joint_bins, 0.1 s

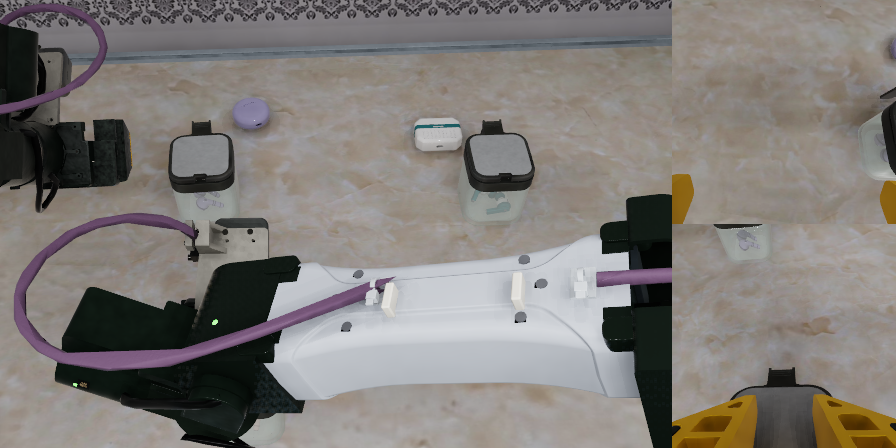R joints 75 112 89 -49 45 70, 219 76 144, 73 2 -69, 0 -100 -4, 28. L joints -5 89 59 -16 -6 -7, 424 263 151, 70 1 -72, 2 -100 0, 93. Camera -120 5 703, 62 -3 -78, -5 -100 0

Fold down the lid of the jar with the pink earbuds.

132 134 126 132 128 132 75 128 128 128 128 128 128 254
